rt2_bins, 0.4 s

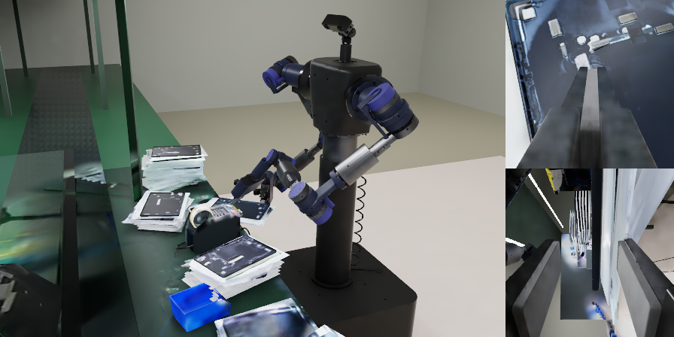R 202 -221 36, 53 85 0, 0 0 -100, 32. L 351 -162 75, 34 -51 -79, -82 -57 0, 0. Camera 936 1677 930, -32 -88 -34, -94 34 0

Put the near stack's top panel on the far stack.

0 134 136 129 129 127 127 168 128 128 128 128 128 128 255
